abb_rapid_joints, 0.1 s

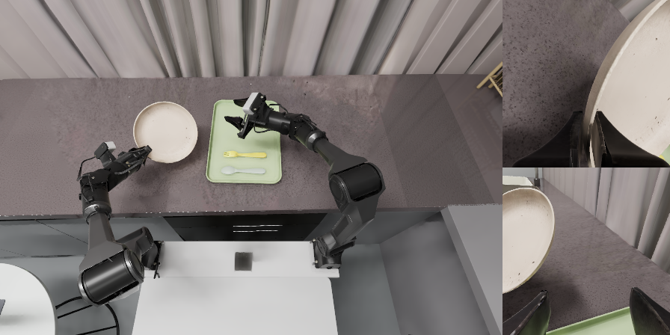R joints 23 94 -64 -77 -42 56, 377 8 186, 45 87 -20, 89 -43 13, 59. L joints 32 52 -28 -66 44 39, 270 288 110, 81 -24 -53, 17 -77 61, 6. Camera -187 -39 829, 49 -1 -87, -1 -100 1
T_ROB_R: MoveAbsJ [22.6,93.7,-63.9,-76.8,-42.2,55.5], vmax, fine, tool0;
T_ROB_R: g_MoveTo 58.6;
T_ROB_L: MoveAbsJ [31.5,51.7,-28.0,-65.6,43.7,39.0], vmax, fine, tool0;
T_ROB_L: g_MoveTo 5.9;

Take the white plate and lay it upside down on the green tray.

T_ROB_R: MoveAbsJ [21.4,93.8,-63.8,-85.3,-53.1,68.1], vmax, fine, tool0;
T_ROB_R: g_MoveTo 59.6;
T_ROB_L: MoveAbsJ [26.2,49.5,-25.6,-78.3,40.0,62.3], vmax, fine, tool0;
T_ROB_L: g_MoveTo 0.0;
